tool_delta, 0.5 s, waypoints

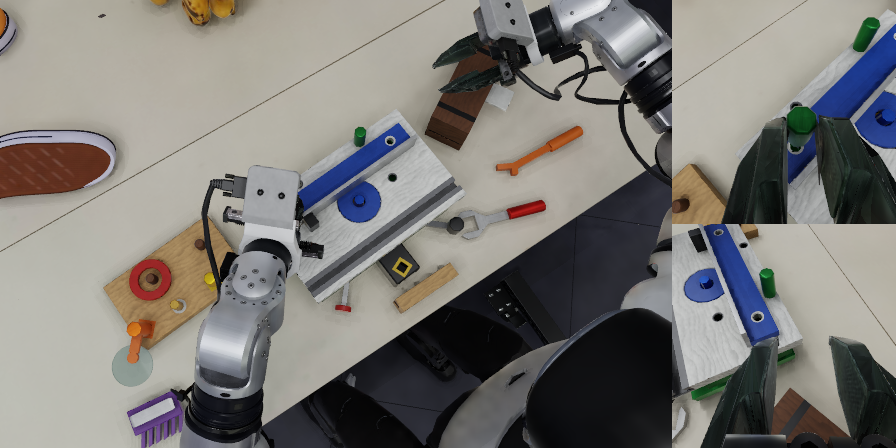R 137 610 343, -83 53 -16, -18 0 98, 29. L -53 618 190, 12 62 77, 99 0 -15, 15. Camera 771, 1 97 25, 100 -1 0

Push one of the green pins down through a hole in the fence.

R500500500500500500501 L490502505501500500485
